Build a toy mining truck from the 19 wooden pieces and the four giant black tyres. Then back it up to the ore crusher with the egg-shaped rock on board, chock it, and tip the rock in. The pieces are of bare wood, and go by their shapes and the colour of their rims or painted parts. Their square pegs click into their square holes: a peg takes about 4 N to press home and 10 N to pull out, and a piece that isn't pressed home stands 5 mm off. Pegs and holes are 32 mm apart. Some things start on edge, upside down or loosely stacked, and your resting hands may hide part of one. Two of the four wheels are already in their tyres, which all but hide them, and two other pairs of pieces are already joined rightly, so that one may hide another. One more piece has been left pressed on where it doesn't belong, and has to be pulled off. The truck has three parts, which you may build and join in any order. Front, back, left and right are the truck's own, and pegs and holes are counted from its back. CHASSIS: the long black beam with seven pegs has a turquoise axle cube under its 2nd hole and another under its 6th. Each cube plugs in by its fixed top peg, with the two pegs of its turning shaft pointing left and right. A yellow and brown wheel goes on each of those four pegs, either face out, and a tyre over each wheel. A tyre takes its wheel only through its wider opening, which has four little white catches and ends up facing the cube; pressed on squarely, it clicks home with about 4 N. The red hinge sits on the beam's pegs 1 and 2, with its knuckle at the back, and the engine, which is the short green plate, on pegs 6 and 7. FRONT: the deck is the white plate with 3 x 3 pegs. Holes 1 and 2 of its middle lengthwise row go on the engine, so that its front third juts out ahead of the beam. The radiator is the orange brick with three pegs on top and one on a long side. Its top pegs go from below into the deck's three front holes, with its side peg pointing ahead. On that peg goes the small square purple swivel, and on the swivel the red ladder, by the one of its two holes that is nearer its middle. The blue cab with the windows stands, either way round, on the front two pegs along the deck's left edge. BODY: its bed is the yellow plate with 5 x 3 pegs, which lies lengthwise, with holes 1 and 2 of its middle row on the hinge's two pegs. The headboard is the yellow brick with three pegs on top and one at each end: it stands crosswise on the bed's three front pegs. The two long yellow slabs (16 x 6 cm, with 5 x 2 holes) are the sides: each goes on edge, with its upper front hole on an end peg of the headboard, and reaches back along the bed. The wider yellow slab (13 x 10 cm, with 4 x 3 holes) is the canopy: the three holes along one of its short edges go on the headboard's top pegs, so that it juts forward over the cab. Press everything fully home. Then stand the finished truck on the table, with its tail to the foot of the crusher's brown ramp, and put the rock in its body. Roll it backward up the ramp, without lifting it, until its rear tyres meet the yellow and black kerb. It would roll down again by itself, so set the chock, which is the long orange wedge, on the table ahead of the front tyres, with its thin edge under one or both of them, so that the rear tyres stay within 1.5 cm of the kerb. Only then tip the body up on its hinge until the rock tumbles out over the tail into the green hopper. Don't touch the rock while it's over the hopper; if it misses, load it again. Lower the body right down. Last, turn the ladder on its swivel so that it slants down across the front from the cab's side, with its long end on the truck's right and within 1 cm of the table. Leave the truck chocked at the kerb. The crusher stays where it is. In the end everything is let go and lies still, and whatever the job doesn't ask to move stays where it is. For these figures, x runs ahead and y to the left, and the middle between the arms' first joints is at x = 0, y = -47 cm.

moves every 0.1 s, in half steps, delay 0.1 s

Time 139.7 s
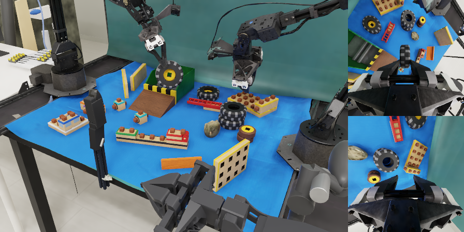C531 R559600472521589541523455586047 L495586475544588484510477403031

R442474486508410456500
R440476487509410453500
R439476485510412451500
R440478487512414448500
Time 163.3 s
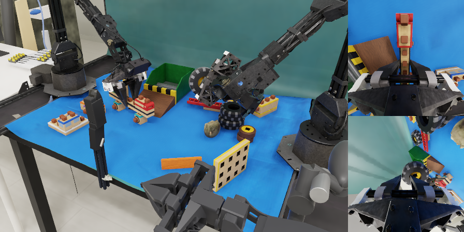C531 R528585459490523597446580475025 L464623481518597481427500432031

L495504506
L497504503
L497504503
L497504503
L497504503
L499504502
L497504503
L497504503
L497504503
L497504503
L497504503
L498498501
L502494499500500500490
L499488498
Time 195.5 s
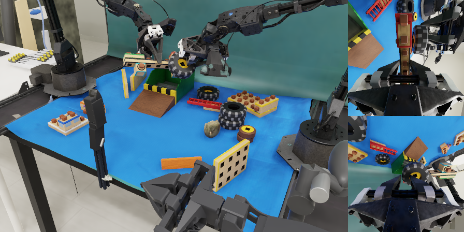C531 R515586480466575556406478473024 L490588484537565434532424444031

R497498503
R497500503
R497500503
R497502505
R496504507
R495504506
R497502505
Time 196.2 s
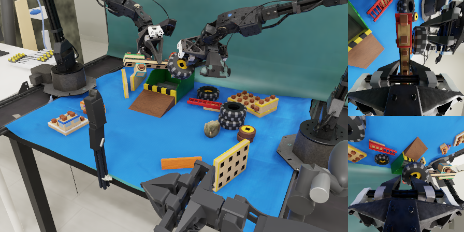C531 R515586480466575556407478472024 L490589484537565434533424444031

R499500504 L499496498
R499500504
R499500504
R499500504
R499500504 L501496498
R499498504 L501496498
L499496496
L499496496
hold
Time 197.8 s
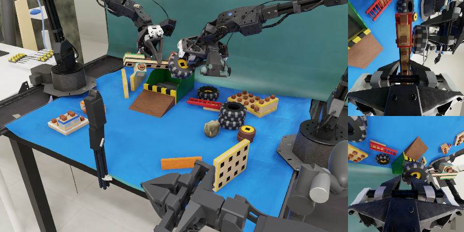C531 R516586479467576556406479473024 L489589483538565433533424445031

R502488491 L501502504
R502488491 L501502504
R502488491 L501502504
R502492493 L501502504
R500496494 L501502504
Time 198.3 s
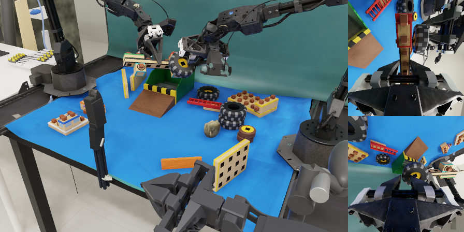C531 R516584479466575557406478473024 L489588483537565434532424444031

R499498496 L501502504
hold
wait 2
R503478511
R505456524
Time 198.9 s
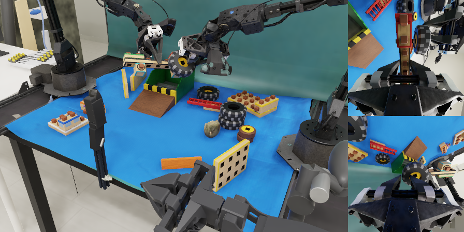C531 R516583479466576556406479472024 L489588483537565434532424444031

R506436534
R506428540500504506490
R505448530499504504490
R501472518
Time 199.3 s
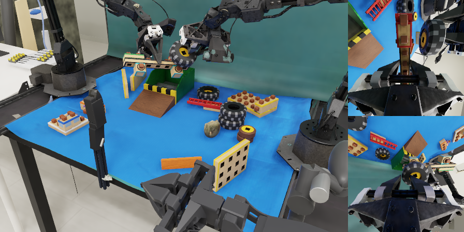C531 R517575483466576556406478472024 L489588483537565434532424444031

R500486508
R498490507
R498490507
R498490509
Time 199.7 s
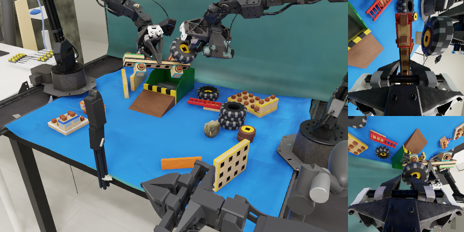C531 R517574483466576556406478473024 L489588483538565434533424444031

R498492507
R500496506
R501500502
hold
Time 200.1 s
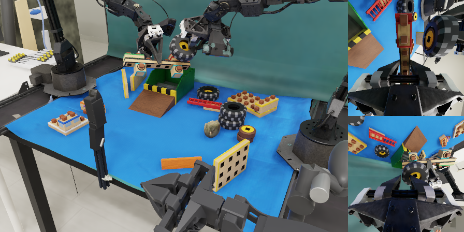C531 R517573484466575556406477473024 L489588483538565434533424444031

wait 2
R498514492499504504490
R497526484496510507490
R496540474493514511490
R497546468493514511490
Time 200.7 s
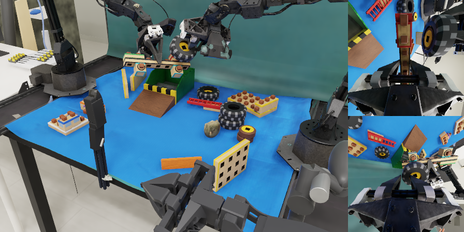C531 R517575483466575557406472480024 L489588484538565434532424444031

R498542471494510508490
R499536477495508506490
R499532482495508504490
R499530482495506504490
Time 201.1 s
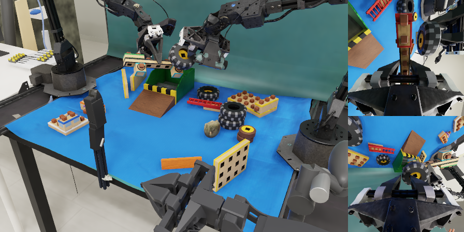C531 R516580480465574557407466488024 L489588484538565434532424444031

R499530484496506501490
R500530485496504501490
R500528487
R500524494498502499490
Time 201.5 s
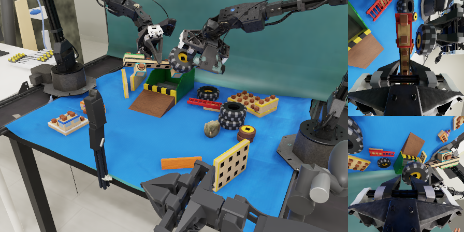C531 R516583478465574557407463492024 L489589484538565434532424444031

R501524496
R501522496
R501520496
R501520496
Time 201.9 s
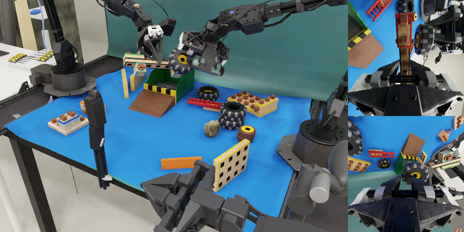C531 R515584479465574557408463492024 L489589484538565434532424444031

R501520496
R503518495
R503518497
R503518497
R503518495
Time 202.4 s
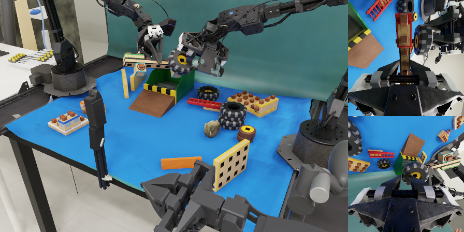C531 R515584479465574557407463492024 L489589484538565434532424444031

R501512498
R501508498
R499504498
hold
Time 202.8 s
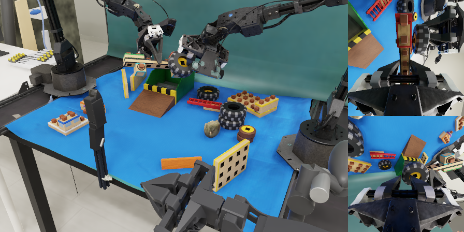C531 R516586479466575557407464493024 L489589484538565434532424444031

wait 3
R499500498
R498502499
R498502499
hold
R498502499
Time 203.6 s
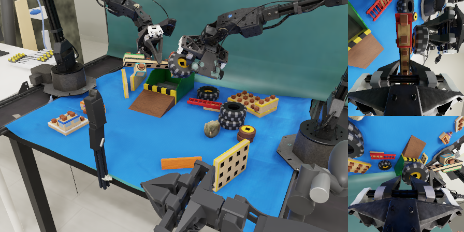C531 R515586478466575557407464492024 L489589484538565434532424444031

hold
hold
hold
hold
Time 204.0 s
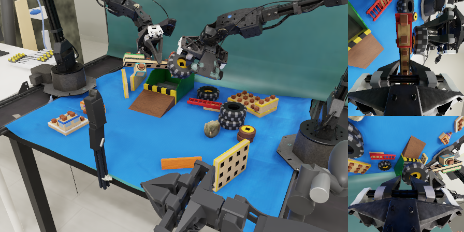C531 R515586478466575557407464492024 L489589484538565434532424444031

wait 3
R501500502
R504500505
R504500505
R501504504
R504504505
R504504505
R502504508
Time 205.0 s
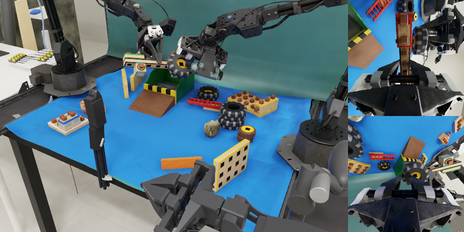C531 R514587478465575556407463492024 L489589484538565434533424444031

R502504508
R503504510
R502506512
R501506510
R503504510 L501496498
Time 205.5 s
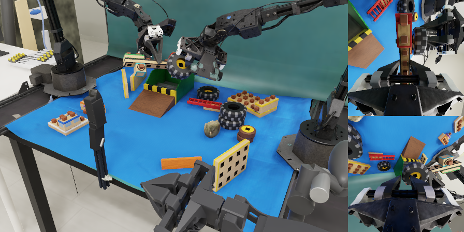C531 R514587478465575556407463492024 L489589484538565434533424444031

R503502510 L501496496
R505502509 L501496496
R505502509 L501496496
R505502509 L501496496
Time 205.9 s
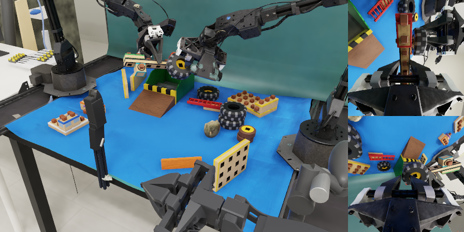C531 R514588478465575556407463492024 L489589484538565434533424444031

R504502507 L501496498
R502500506 L501496496
R504500505 L501494496
R503500503 L501494496
R503500503 L501494496
R503500503 L501496496
L501496496
L501496496
L501496496
L501496496
L499496496
L501496496
L501498496
L499496496
L501496498
R505490494 L501496496
R509482487498500501490 L499498496
R509484487
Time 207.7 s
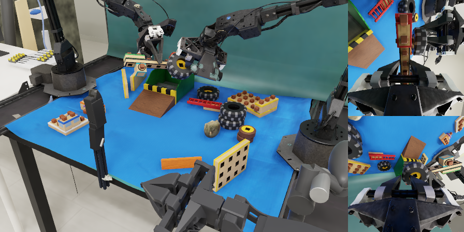C531 R515587478466575556407464492024 L490588484538565434533424444031

R503488491
R500492492 L497504503
R500492494 L497504505
R500492494 L497504505
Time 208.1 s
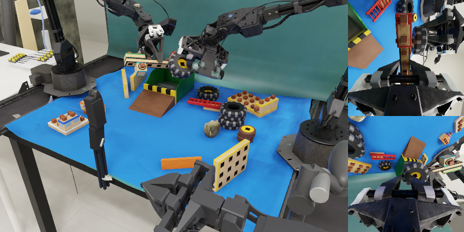C531 R515587478466576556407464493024 L490588484538564434533424445031

R500492494 L497504503
R498492494 L499504504
R496492495 L500504506
R496494495 L500504506
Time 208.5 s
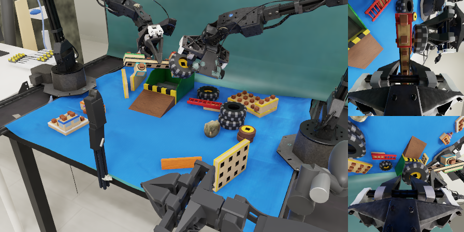C531 R516586478467576556407464493024 L489588483537565433532424444031

R494494495 L500504508
R494496495 L503506510
R494496495 L502506508
R497498497 L502504506
R497496497 L502504506
R497498497 L502502506
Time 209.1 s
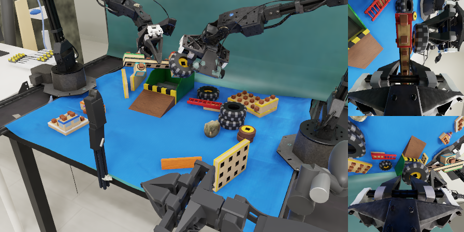C531 R516586478466576556407464493024 L489588483537565433532424444031

L501502504
R505478511 L501502504
R515454523
R522438533
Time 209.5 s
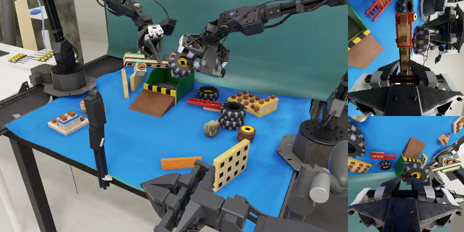C531 R516583478465576555407464491024 L490588483538565434532424444031

R526434538500506500490
R518456526500506500490
R508478512
R502494506
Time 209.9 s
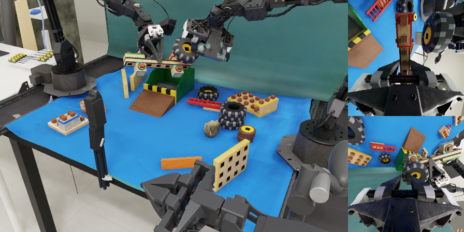C531 R519575482467576556407464493024 L490588483538565434532424444031

R502496506
R502498506
R502496506
R501498504
R503500503
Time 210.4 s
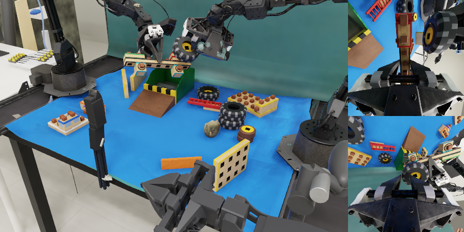C531 R519574482467576556407464493024 L490588483538565434532424444031

hold
hold
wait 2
R495512491495508506490
R493524483493514511490
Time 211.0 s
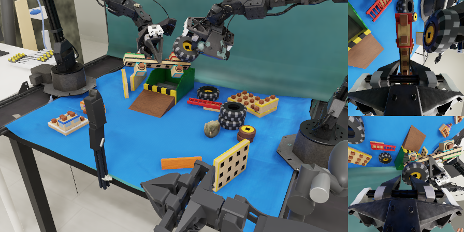C531 R519574483467576557407463495024 L490588483538565434532424444031

R487540471489522518490
R482552461487522519490
R486544467489516512490
R489544472490512507490
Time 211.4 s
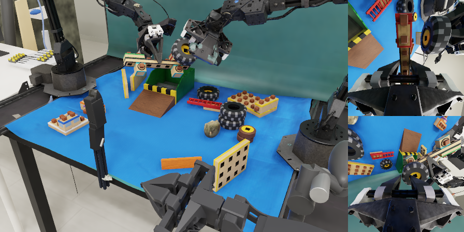C531 R517578479465575557413451511024 L490588483538565434532424444031

R493542477490514507490
R493540477492512507490
R494536479493510506490
R494534481495508504490
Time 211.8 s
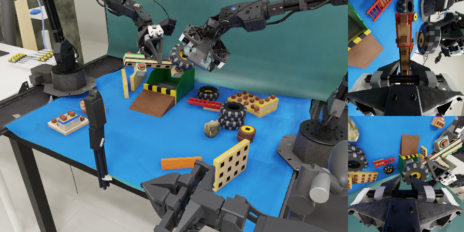C531 R515582476465575556419446522024 L490588483538565434533424444031

R497530484
R499528490
R497528497497500497490
R499528498
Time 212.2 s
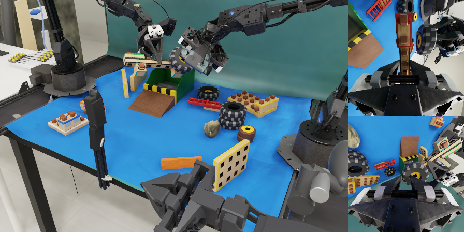C531 R514584475465575556420445523024 L490588483538565434533424444031

R499524498
R501522498
R502520499
R504520499
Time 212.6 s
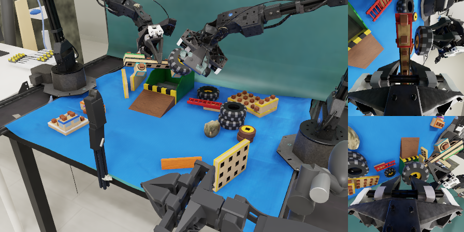C531 R514585475465575556420445523024 L490588483538565434533424444031

R504520499
R504520499
R504520499
R504518499
R504514499
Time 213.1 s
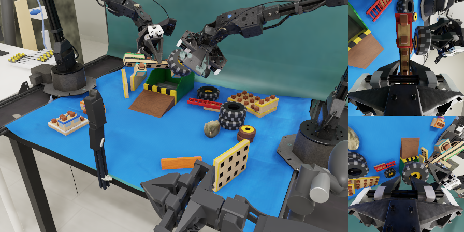C531 R514586475466576556419446523024 L490588483538565434533424444031

R504510499
R502504499
hold
hold
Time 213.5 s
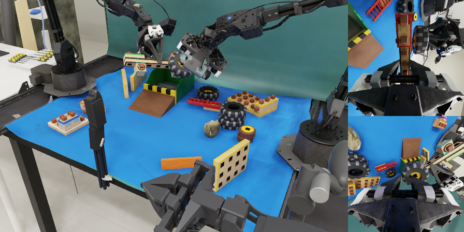C531 R514588475466576556419447524024 L490588483538565434533424444031

hold
R500502500
R499502502
hold
R499502502
R498500501
R499502502
R497502503
R497502503
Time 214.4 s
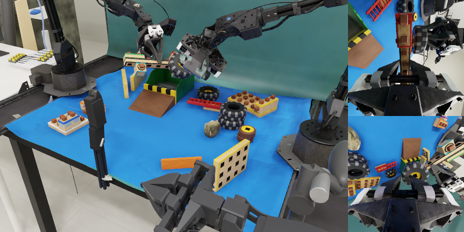C531 R514588476466576555419447524024 L490588484537565434533424444031

R497504503
R497506505
R497506505
R497502503
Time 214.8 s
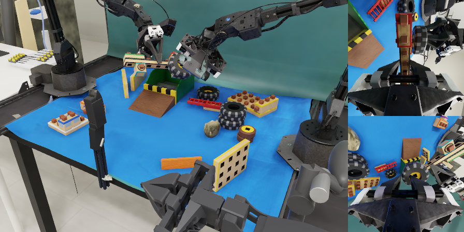C531 R514589476466576555419447524024 L490589484537565434533424444031

R499500502 L501496498
R499502502 L501496498
L501496498
hold
L499496498
hold
L501496498
L501496498
L501496498
L501496498
L501496498
hold
R504490493
R506480484501500502490
R506482486
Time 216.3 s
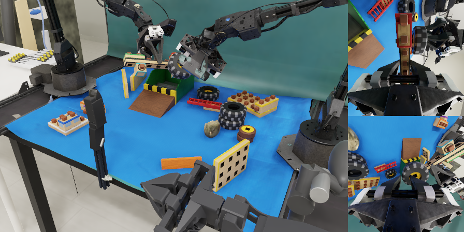C531 R514588476466576556419447524024 L490589484538565434533424445031

R505486488
R502488491 L497502503
R504490493 L497504503
R502490493 L497504503
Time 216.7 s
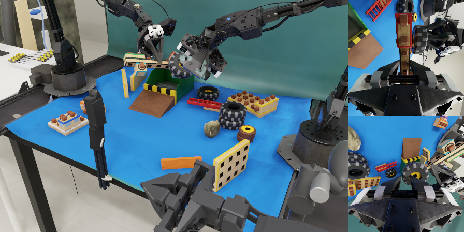C531 R514588476467576556419447524024 L490588483538565434533424444031

R502488493 L499502504
R500490494
R500496494
R499498496
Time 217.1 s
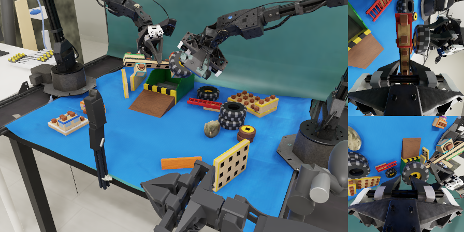C531 R515587475466576556419446524024 L490589483537565434532424444031

hold
hold
R515482514
R531464526
R540454536
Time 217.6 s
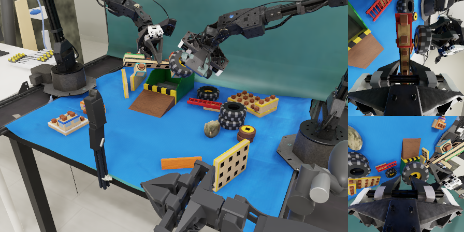C531 R517585475466576555419447523024 L490589483537565434533424444031

R542448542
R524460530
R509476516
R498488507
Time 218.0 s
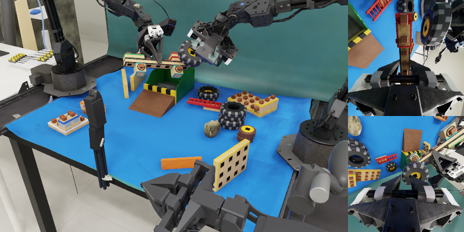C531 R523580480467576555419447524024 L490589483537565434533424444031

R495490506
R495492504
R495490506
R495494504
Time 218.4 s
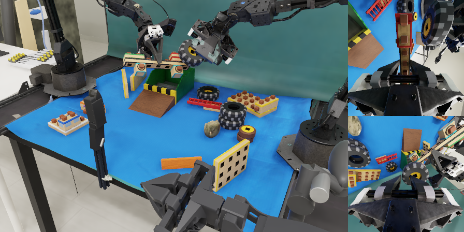C531 R522579480466576556419446524024 L490589483537565434533424444031

R497496503
hold
hold
hold
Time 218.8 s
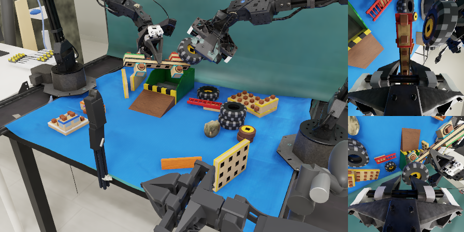C531 R522578481465575556420445524024 L490589483537565434533424444031

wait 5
R492512494503494495490
R483520486505486488490
R477528478507480483490
R475530474507478483490
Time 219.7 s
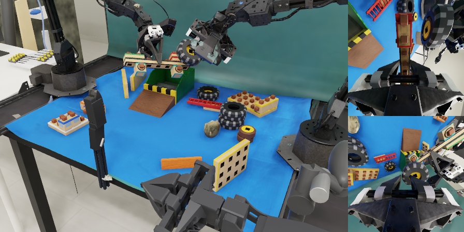C531 R520580480466576556416449518024 L490589484537565434533424444031

R478528475508480485490
R485526479505484488490
R492528486503488489490
R494528493502492491490
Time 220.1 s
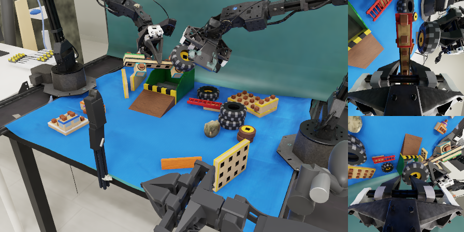C531 R516582477465575556412454507024 L490589484537565434533424444031

R494528495502494491490
R496526495500494494490
R499520496501496496490
R501518496
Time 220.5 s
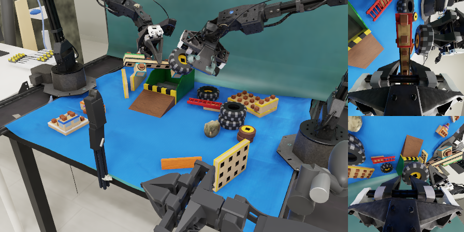C531 R515584477465575556411456505024 L490589484537565434533424444031

R503516497
R505518496
R503518497
R503516497
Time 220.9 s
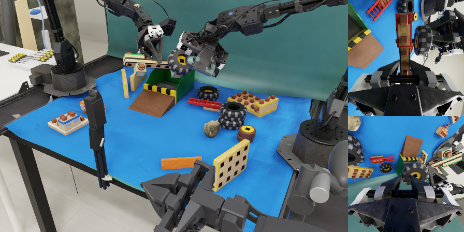C531 R514585477465575556410456504024 L490589484537565434533424444031

R505516496
R505514496
R505514496
R507514496
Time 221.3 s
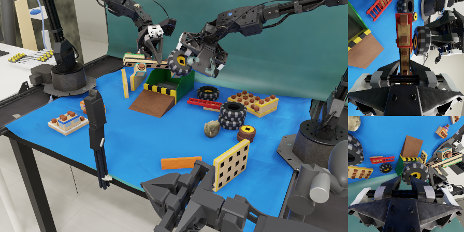C531 R514586477465575556410456503024 L490589484537565434533424444031

R503510497
R503506497
hold
hold
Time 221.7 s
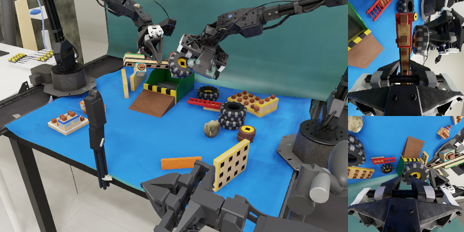C531 R515587477466576555410457504024 L490589484537565434533424444031

hold
hold
R498500501
R497502503
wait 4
